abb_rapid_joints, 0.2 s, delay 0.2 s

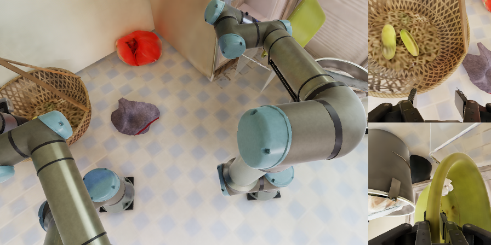R joints 93 -92 108 -107 -149 90, 467 -379 361, 6 -85 -52, 100 7 1, 17. L joints 117 -138 130 -100 -100 -173, 182 497 293, 34 -3 -94, 31 -94 14, 59. Camera -184 16 991, 46 -2 -89, -8 -100 -2
T_ROB_R: MoveAbsJ [93.4,-92.4,107.5,-107.0,-148.8,89.7], vmax, fine, tool0;
T_ROB_R: g_MoveTo 17.3;
T_ROB_L: MoveAbsJ [116.9,-137.7,130.1,-100.1,-100.4,-173.4], vmax, fine, tool0;
T_ROB_L: g_MoveTo 59.0;

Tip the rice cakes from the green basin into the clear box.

T_ROB_R: MoveAbsJ [94.9,-89.1,105.0,-100.5,-152.0,93.3], vmax, fine, tool0;
T_ROB_R: g_MoveTo 0.0;
T_ROB_L: g_MoveTo 58.8;
